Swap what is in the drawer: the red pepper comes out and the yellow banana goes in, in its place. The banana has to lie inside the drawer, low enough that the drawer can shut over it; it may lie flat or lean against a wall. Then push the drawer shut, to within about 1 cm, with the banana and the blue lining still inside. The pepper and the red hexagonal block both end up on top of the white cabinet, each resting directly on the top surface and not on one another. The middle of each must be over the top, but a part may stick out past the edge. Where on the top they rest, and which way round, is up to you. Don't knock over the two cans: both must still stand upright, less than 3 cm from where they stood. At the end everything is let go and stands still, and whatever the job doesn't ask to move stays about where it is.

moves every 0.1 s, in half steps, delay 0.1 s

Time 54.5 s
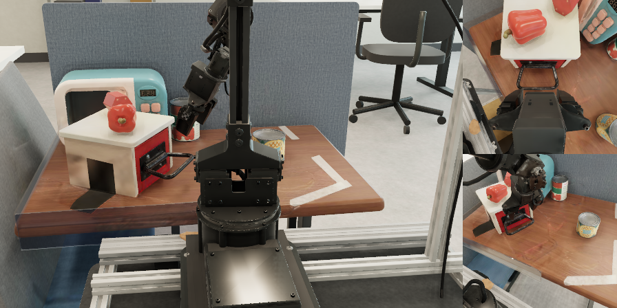C522 R479566439458588521462504408053

done
